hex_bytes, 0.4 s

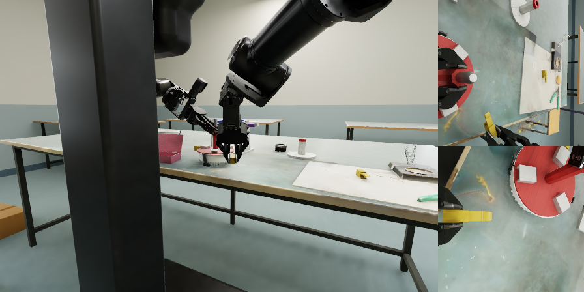R 43 154 654, 5 87 49, 100 -1 -10, 16. L -15 90 831, 76 57 -32, -39 0 -92, 20. Camera 212, 0 18 98, 100 0 0

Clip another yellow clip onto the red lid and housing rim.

89160D8378288087B0FFF800800800800800800FFF
